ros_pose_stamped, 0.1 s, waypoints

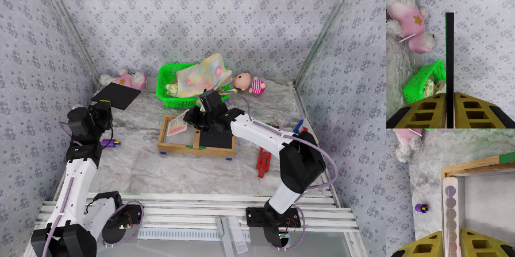R 338 37 175, 40 67 -63, -5 -67 -74, 11. L 334 332 272, 98 0 -22, 22 -14 97, 6. Camera -171 -8 869, 56 2 -83, 3 -100 -1
right_pose: {position: {x: 0.3377, y: 0.0370, z: 0.1750}, orientation: {x: -0.896, y: 0.108, z: -0.177, w: 0.392}}
right_gripper: {position: 0.0115}
left_pose: {position: {x: 0.3338, y: 0.3315, z: 0.2722}, orientation: {x: 0.588, y: 0.514, z: 0.471, w: 0.410}}
left_gripper: {position: 0.0059}

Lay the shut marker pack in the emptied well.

right_pose: {position: {x: 0.3369, y: 0.0407, z: 0.1576}, orientation: {x: -0.896, y: 0.112, z: -0.174, w: 0.394}}
right_gripper: {position: 0.0000}
left_pose: {position: {x: 0.3338, y: 0.3312, z: 0.2718}, orientation: {x: 0.590, y: 0.511, z: 0.469, w: 0.413}}
left_gripper: {position: 0.0000}
